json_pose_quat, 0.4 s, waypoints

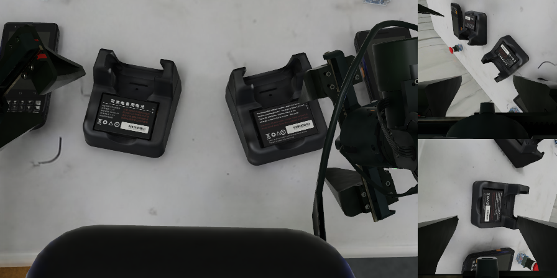R 424 -99 112, 46 41 -79, 74 31 60, 78. L 432 172 168, 48 -63 -62, -19 62 -77, 83. Camera -9 4 849, 50 1 -87, 2 -100 0
{"right": {"position": [0.424, -0.099, 0.112], "rotation": [0.095, 0.495, 0.805, 0.313], "gripper": 0.078}, "left": {"position": [0.432, 0.172, 0.168], "rotation": [0.186, -0.189, 0.879, -0.396], "gripper": 0.083}}

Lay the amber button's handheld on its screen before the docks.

{"right": {"position": [0.409, -0.088, 0.149], "rotation": [0.117, 0.418, 0.791, 0.431], "gripper": 0.084}, "left": {"position": [0.454, 0.224, 0.153], "rotation": [0.198, -0.141, 0.923, -0.299], "gripper": 0.084}}
